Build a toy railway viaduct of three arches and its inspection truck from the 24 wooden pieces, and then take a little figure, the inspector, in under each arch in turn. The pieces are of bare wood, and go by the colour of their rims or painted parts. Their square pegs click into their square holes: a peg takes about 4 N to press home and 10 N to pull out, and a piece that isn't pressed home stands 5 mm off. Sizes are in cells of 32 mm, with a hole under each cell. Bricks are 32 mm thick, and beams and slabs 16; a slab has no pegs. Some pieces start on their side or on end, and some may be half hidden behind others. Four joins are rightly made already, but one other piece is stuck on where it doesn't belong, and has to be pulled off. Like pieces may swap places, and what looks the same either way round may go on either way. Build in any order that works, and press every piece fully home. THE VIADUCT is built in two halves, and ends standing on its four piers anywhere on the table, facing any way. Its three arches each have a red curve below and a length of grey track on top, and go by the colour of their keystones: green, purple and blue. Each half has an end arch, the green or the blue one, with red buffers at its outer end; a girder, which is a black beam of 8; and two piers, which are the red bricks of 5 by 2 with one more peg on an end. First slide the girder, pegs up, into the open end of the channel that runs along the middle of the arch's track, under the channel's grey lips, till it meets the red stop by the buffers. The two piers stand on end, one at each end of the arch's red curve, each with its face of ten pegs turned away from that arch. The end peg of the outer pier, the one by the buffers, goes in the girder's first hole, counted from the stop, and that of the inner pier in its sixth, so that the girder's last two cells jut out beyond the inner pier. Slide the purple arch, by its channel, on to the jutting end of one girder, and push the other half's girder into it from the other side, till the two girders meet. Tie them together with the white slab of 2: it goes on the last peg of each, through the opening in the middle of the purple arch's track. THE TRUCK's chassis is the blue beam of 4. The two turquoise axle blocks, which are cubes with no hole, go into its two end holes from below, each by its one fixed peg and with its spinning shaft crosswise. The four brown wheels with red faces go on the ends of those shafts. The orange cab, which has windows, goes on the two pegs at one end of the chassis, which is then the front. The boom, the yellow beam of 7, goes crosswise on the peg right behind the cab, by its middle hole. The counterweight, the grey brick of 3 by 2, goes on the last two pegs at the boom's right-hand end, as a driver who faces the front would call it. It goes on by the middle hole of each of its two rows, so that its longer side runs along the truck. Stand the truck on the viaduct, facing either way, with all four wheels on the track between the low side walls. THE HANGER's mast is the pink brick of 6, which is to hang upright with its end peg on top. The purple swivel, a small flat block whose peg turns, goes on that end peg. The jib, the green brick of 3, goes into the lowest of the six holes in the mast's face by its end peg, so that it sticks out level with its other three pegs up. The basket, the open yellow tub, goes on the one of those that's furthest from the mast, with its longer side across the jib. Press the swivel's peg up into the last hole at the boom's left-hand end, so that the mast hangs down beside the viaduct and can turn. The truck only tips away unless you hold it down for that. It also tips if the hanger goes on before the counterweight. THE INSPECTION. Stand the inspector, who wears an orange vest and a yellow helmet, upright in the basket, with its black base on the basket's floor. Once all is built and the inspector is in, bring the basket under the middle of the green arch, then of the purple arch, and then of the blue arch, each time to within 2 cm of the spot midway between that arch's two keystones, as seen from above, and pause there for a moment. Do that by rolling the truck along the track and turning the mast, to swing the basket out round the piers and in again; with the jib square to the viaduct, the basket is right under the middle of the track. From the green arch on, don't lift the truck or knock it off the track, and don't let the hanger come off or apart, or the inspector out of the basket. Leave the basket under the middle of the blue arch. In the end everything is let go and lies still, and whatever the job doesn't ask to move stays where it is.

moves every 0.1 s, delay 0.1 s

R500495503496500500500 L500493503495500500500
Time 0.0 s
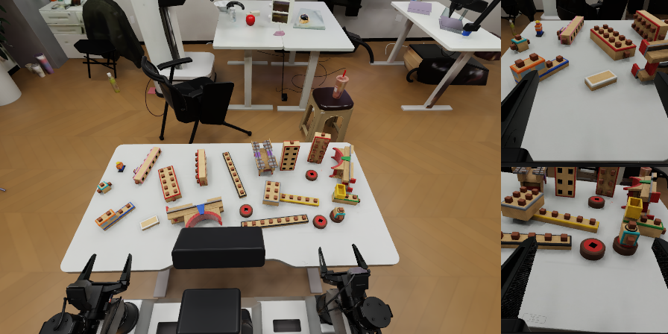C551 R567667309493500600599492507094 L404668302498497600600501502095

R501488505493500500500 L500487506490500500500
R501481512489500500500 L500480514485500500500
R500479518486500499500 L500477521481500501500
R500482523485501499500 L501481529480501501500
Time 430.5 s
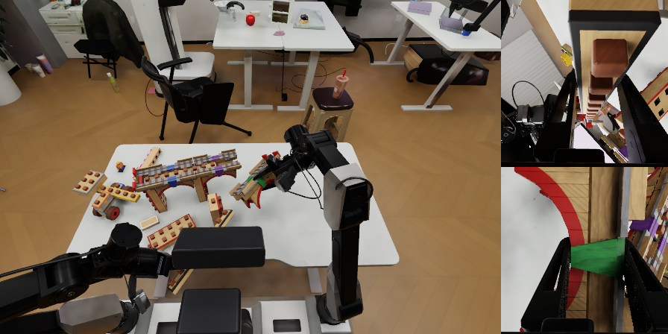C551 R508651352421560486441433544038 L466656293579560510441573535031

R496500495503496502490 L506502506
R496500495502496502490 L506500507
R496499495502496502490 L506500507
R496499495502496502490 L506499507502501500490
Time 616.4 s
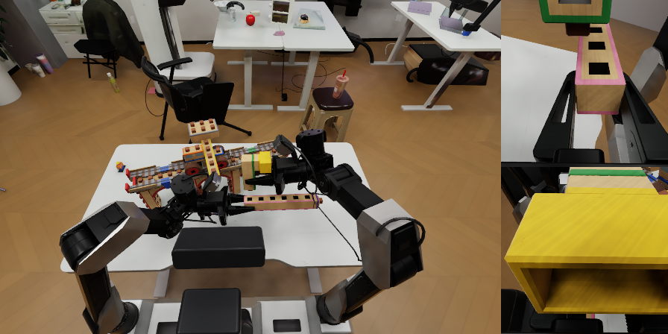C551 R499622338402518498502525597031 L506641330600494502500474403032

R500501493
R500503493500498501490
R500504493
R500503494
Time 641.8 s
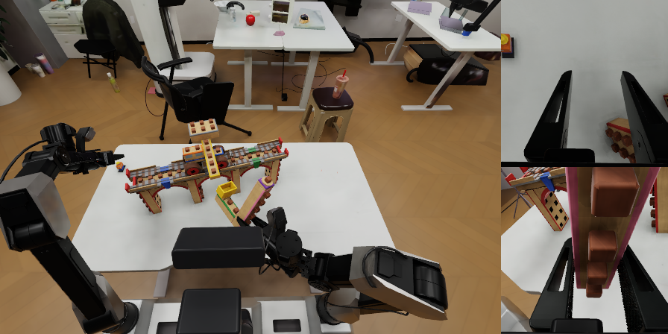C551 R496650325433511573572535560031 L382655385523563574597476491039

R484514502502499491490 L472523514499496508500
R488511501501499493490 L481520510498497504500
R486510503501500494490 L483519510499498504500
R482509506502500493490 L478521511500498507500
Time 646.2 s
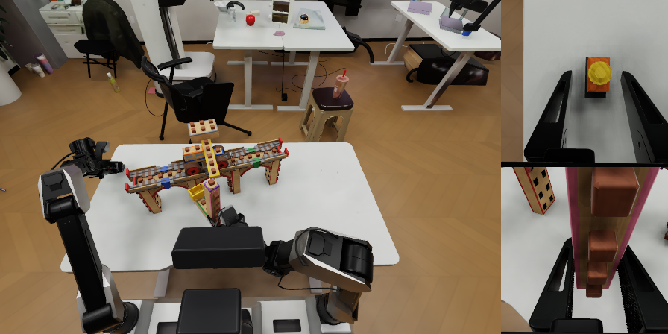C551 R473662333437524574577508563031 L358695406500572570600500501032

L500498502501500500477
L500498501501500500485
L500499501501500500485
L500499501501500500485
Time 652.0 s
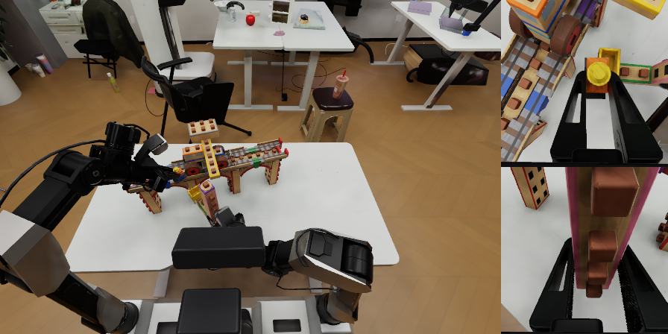C551 R473662333439525575577499563031 L451634350553569549569498427017

L515515500500504502490
L515515498499504503490
L511514499499503503490
L510511500499502502490
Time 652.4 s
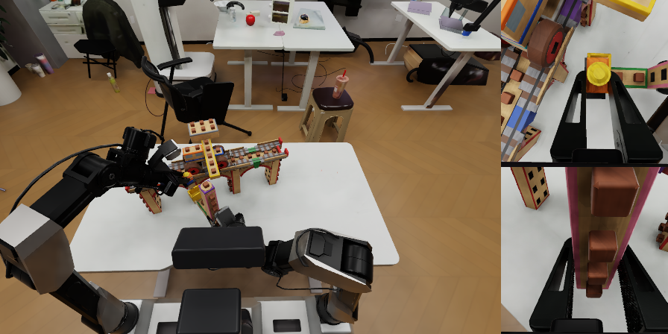C551 R473662333439525575577499563031 L457639349554571546565500424017

L507509500
L504508500500501501490
L502508500
L501508500
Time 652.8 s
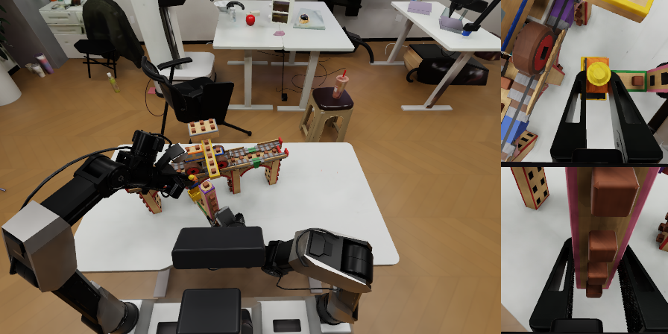C551 R473662333439525575577499563031 L459642350554572545564500423017

L501508499
L501508499
L500504499
hold
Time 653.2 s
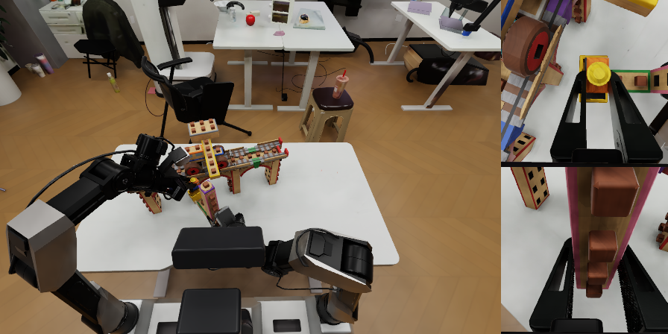C551 R473662333439525575577499563031 L459646350554572544563500423017

hold
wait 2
L500501500
L501503500
L501507500
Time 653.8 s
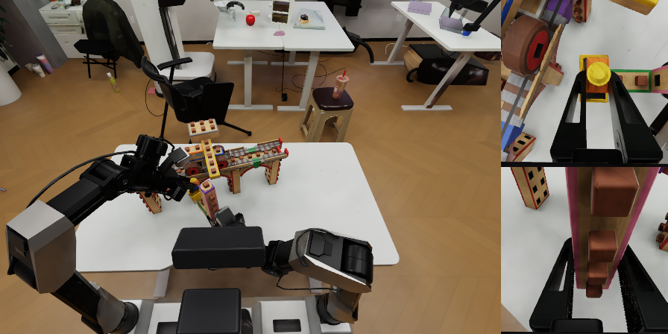C551 R473662333439525575577499563031 L459646350553572544564500423017

L501509501
L500510500
L500510500
L499510499
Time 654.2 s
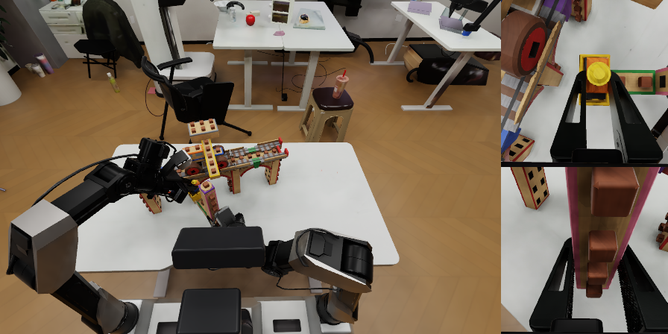C551 R473662333439525575577499563031 L459649350554572544563500423017

L499510499
L500507499
L500506500
L500507500
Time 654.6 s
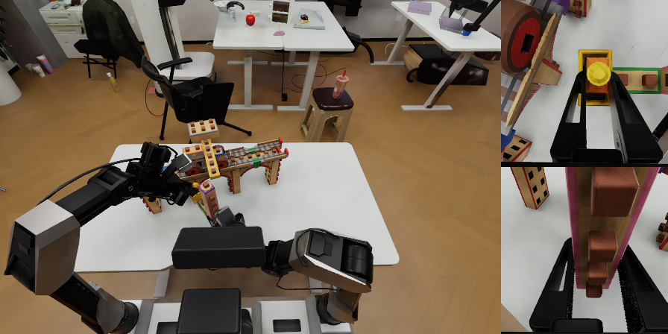C551 R473662333439525575577499563031 L459652350553572544563500423017

L500506499
L499504499
L500503500
L500502500
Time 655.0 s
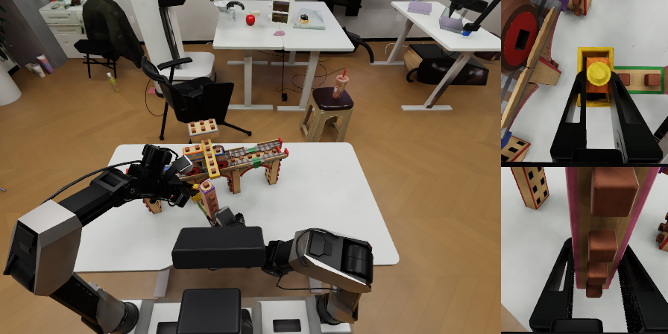C551 R473662333439525575577499563031 L459654350553572544563500423017

hold
hold
hold
L500501500500500501522
L500501500500500501522
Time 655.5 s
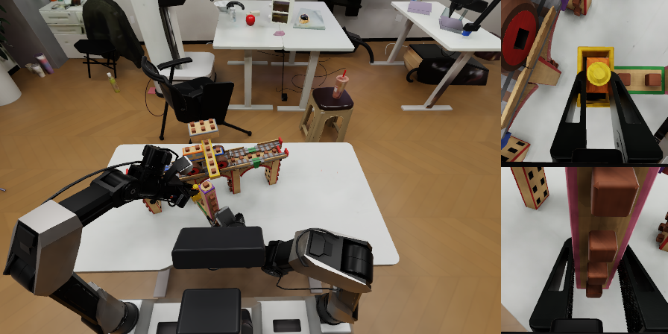C551 R473662333439525575577499563031 L459655350553572544564501423019

L500500500499500500517
hold
hold
hold
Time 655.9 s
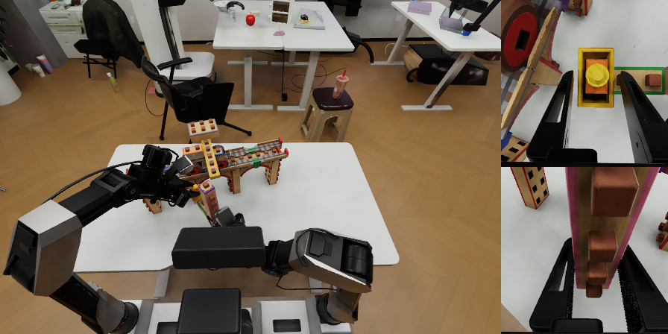C551 R473662333439526575577499563031 L459654350553572545564501423037

hold
L496495497
L492490494
L490481495502503497520
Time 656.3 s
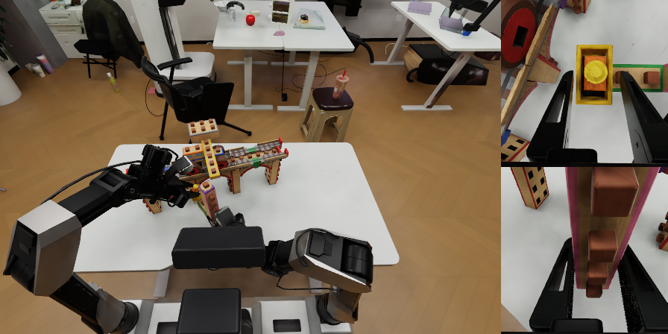C551 R473662333439526575577499563031 L459654349553573544564500423037

L491473496505506493520
L495475502506507489510
L500480506507508487500
L503482510507509487500
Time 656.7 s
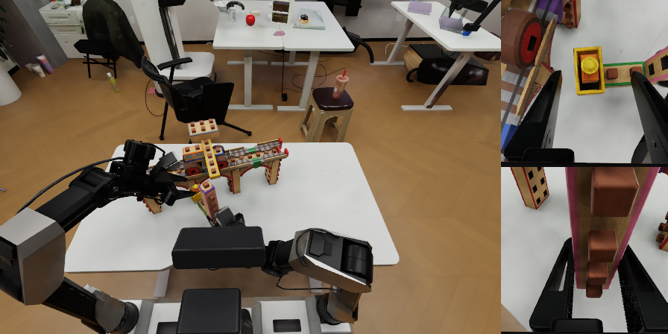C551 R473662333439525575577499563031 L457645347565563542555498417056

L503485509506509488500
L503484510507508487500
L503484510507509487500
L503485510507509488500
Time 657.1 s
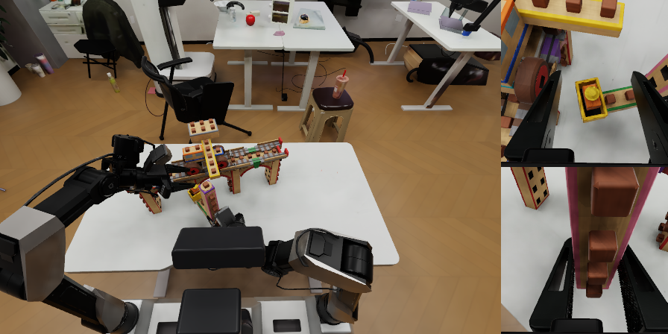C551 R473662333439525575577499563031 L459637350581545537542497409056

L503486511507509488500
L504491508505506491500
L504498507502502496500
L505499504501502497500
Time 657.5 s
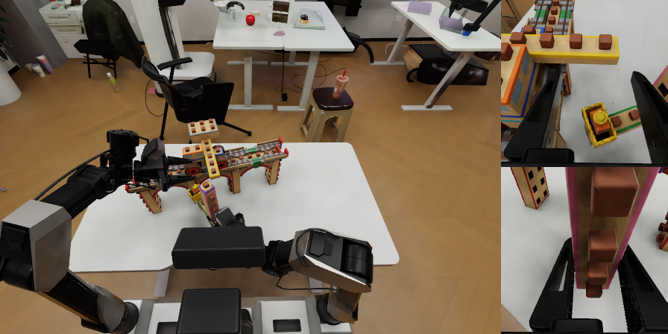C551 R473662333439525575577499563031 L461632353590530531532500405056

L506498504502503497500
L507499504502502497500
L505500502
L502501500
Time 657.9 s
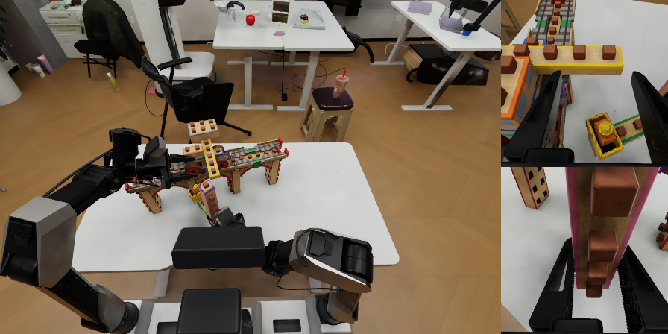C551 R473662333439525575577499563031 L463631355592526529530501405056

hold
hold
L506503502
L511505504
L513506504
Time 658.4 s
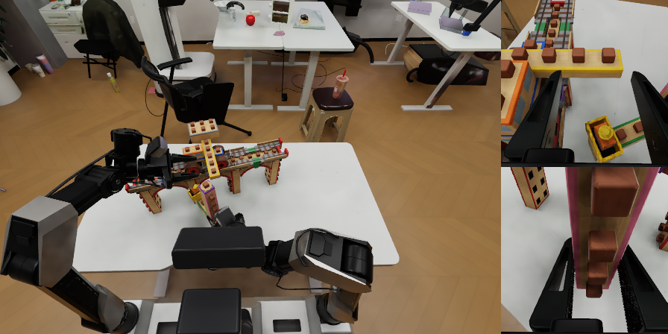C551 R473662333439525575577499563031 L465632356592525529530501404057

L508504502
L506503501
L506503502
L507503502
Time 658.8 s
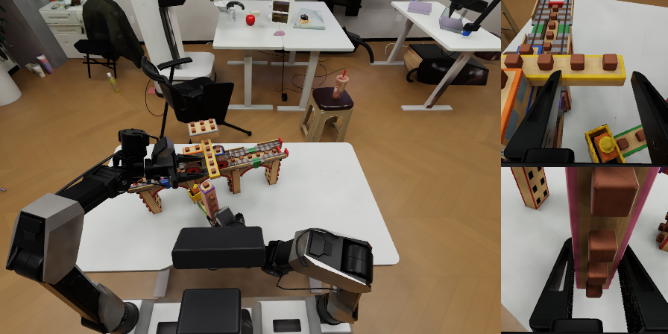C551 R473662333439525575577499563031 L468633356592525529529501404056

L507504503499500501500
L508503503
L506502502
L503501501
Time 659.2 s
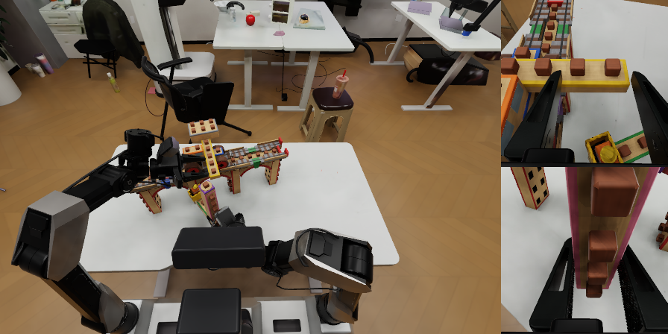C551 R473662333439525575577499563031 L470634357592526528529500404057

hold
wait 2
L505501502
L509502503
L510502503
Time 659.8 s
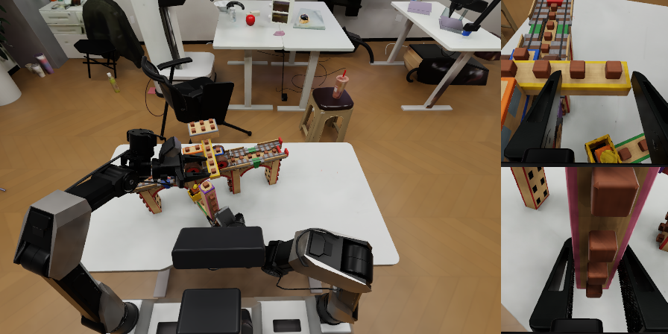C551 R473662333439525575577499563031 L471634358592526528530500404056

L508502503
L507501503
L507502503
L508502502
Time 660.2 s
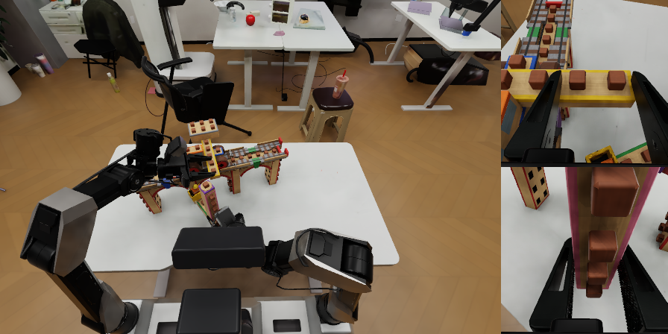C551 R473662333439525575577499563031 L474635359592526528529500404057

L506501501
L503500500500500499460
L501499501500500499460
L500500500500500500460
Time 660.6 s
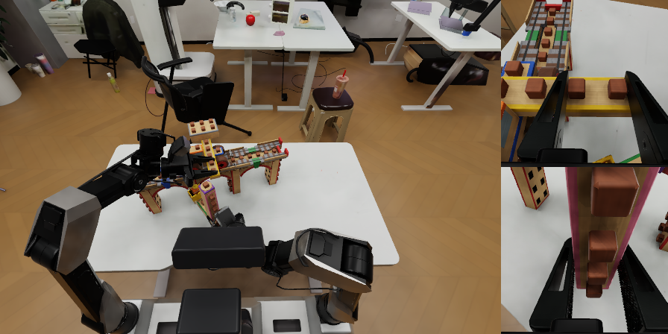C551 R473662333439525575577499563031 L476635359592526528529499404045

L500500500500500500460
L500501500500500500460
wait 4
R511505498500504500490
R522510496499508499490
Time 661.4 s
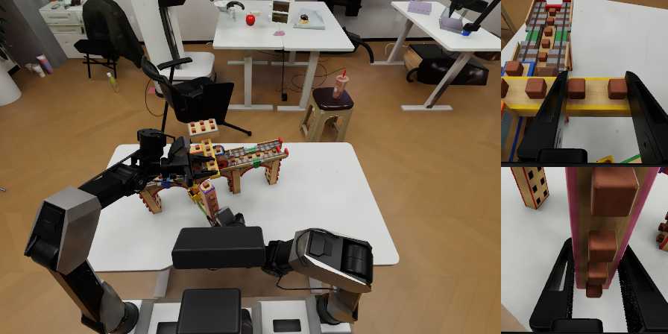C551 R474662333440525576578499562031 L476635359592526528529499404045

R524518501499512499490
R520522508500515500490
R511529515500516500490
R503536518500516498490
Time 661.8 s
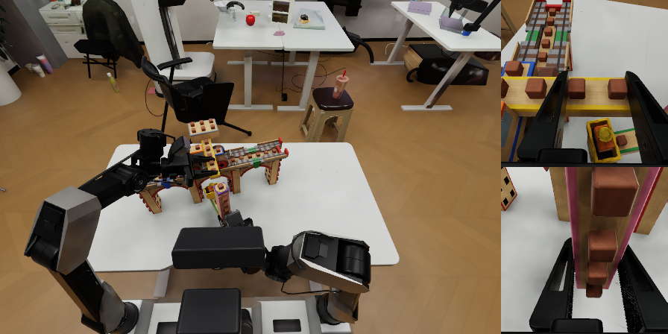C551 R482667335455524586589501546031 L476635359592526528529500404045

R499527513500510498490
R493525513499506499490
R490524517500506501490
R489528518500506500490
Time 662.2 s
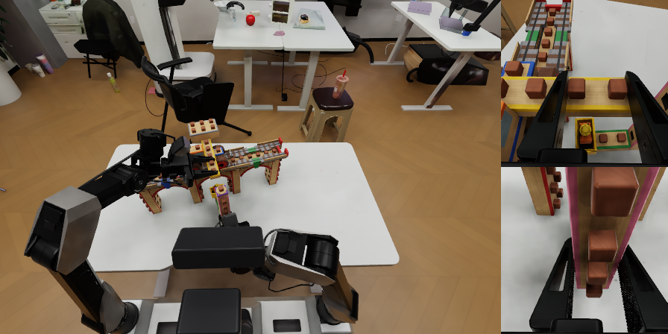C551 R481678341467524591594500534031 L476635359592526528529500404045

R491525519499504499490
R493515520499503499490
R496507517
R497504514
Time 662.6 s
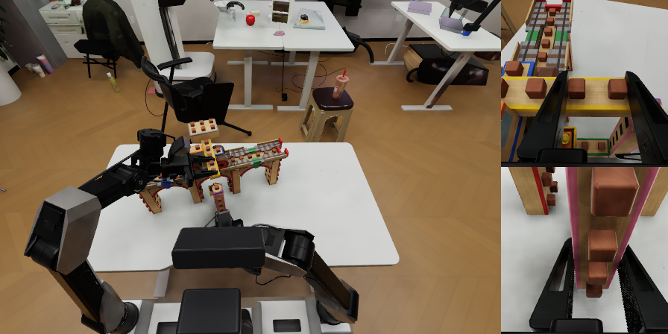C551 R477685348472525593596500529031 L476635359592526528529500404045

R497503513
R498502513
R499502511
R499502509
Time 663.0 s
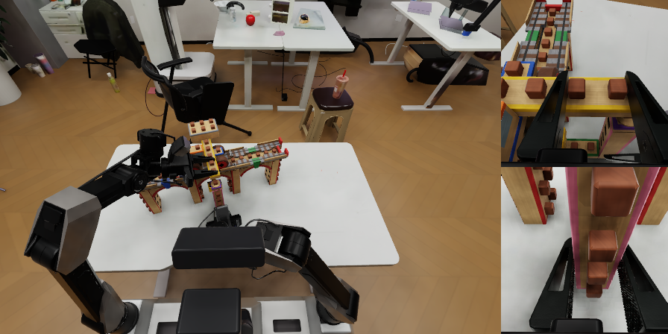C551 R475686352472525593596500529031 L476635359592526528529500404045

R499502508
R500502508
R500502509
R500502507
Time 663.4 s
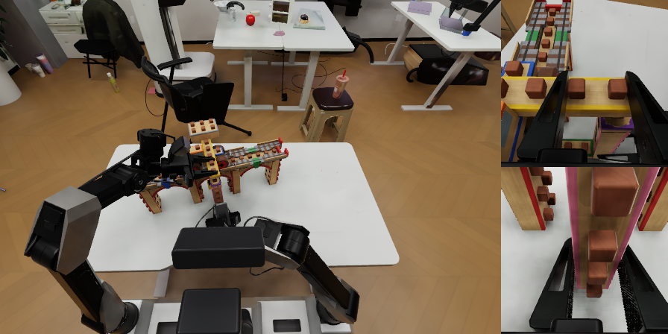C551 R474686355472525593596500529031 L476635359592526528529500404045

R500501503
R501501501
hold
hold
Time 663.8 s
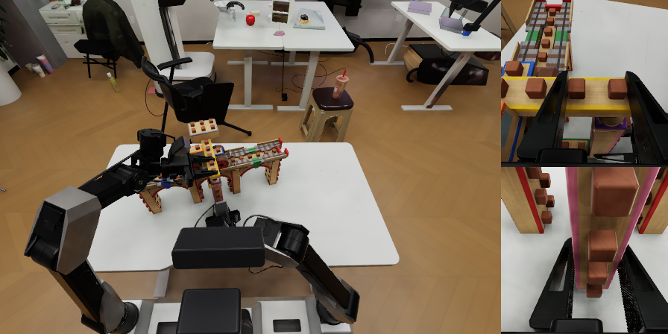C551 R474686356472525593596500529031 L476635359592526528529500404045

hold
R502498501
R503494502
R503494502
R501496501
hold
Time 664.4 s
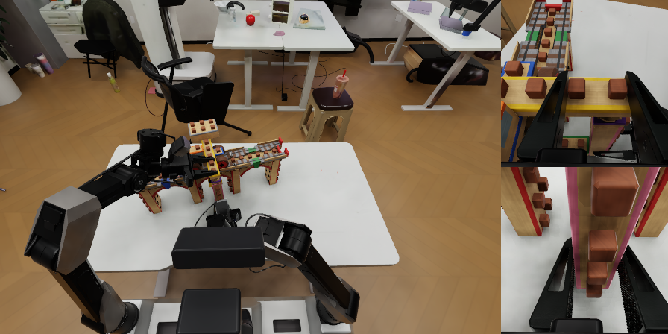C551 R475685357473525593596499529031 L476635359592526528529500404045

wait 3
R499498500501499500490
R499497500
hold
hold
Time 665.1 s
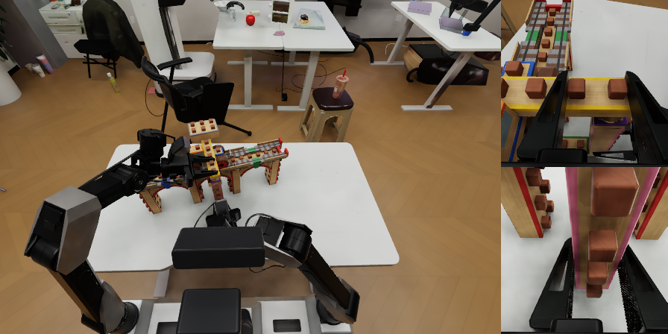C551 R474684357472525593596499529031 L476635359592526528529500404045

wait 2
R500499500
R500497500
R500496500
R500496500
R500496500
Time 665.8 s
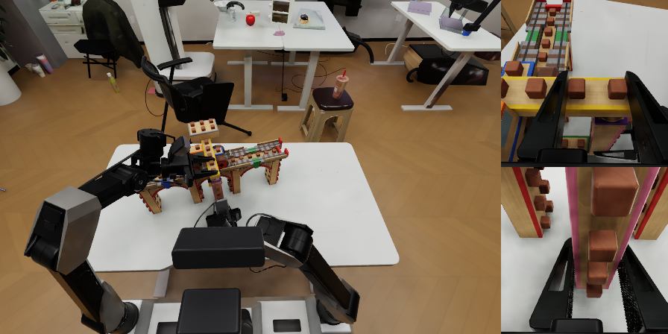C551 R475684356472525593596499529031 L476635359592526528530499404045

R499496500
R499496500
R499496500
R499496500
R499496501
R499497501
R499497500
R499497500
R499497501
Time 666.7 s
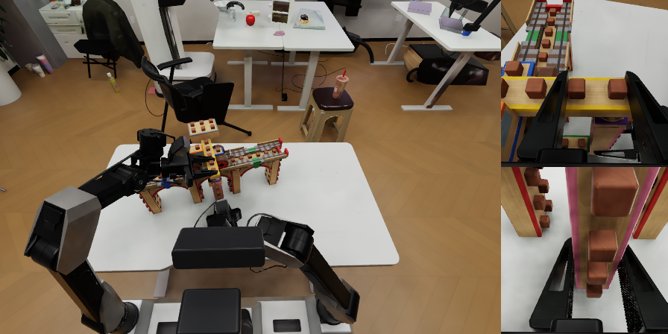C551 R475683356472525593596499529031 L476635359592526528530499404045

R501502500
R500502500
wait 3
R499493501501500503490 L499507499498500502490
R499485502503501505490 L497515499495499503490
R498478503504501507490 L497520499494498504490
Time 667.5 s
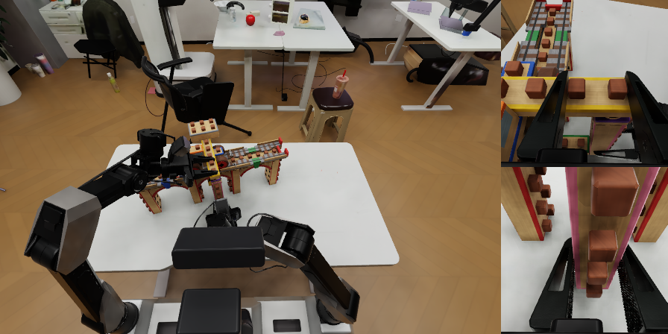C551 R475682357471524593596499530031 L476636359592526528529500404045

R498471503505502509490 L496526498492498505490
R498466504506502511490 L495533498489498506490
R498460505507502512490 L495539498487497507490
R498461505507502512490 L495538498487498507490
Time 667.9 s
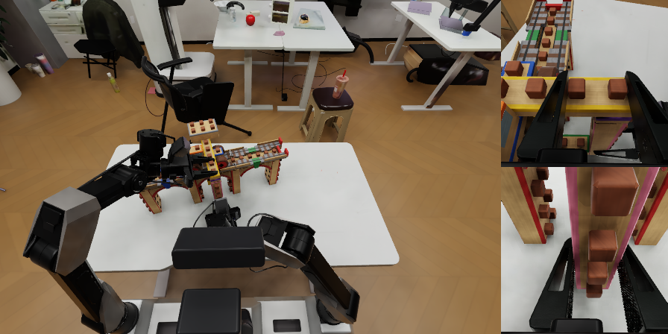C551 R474681357471523593596500530031 L476636359592526529530500405045

R498461505507502512490 L495538498487498507490
R498461505507502512490 L496538498487498507490
R498460505507502512490 L496538498487498507490
R499470504505502509490 L497529498490499505490
R500477503504501507490 L498522499492499503490
R500483502503501505490 L499518500493499502490
R500487502502501504490 L499514500495500502490
R500486501502501504490 L499514500495500502490
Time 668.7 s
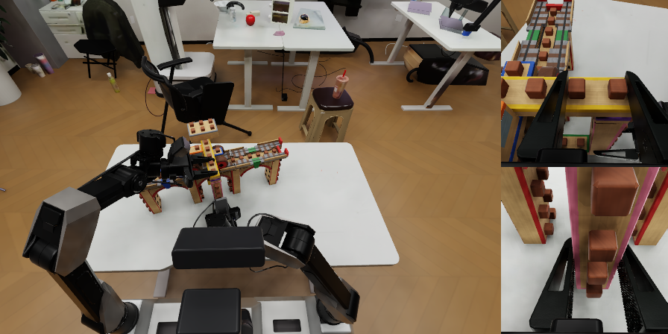C551 R474681357471523593596500530031 L476636359592526529530500405045

R500489501501500503490 L500511500495500502490
R500491501501500502490 L500508500496500501490
R501494501 L500505500498500500490
R501496500500500501490 L500503500
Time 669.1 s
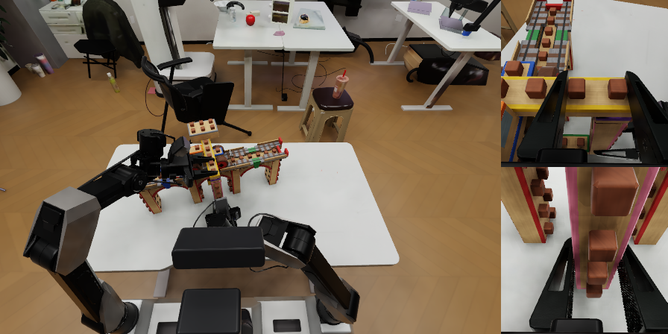C551 R474681356471524593595500530031 L476636359592526529530500405045

R501499500500500500490 L500500500499500500490
R501501500499500499490 L501497501500501499490
L500498501
hold
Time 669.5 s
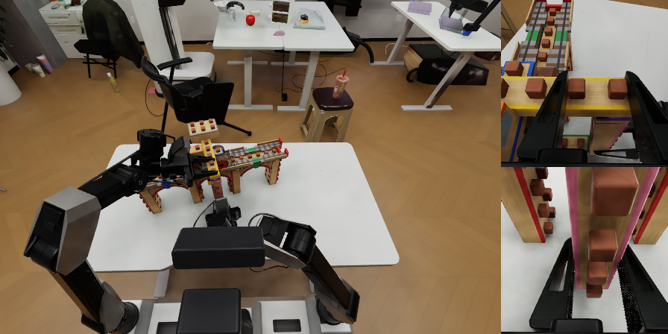C551 R475681356471524593596500530031 L476635359592526528530500404045

hold
hold
hold
L500500500500500500514
L500500500500500500512
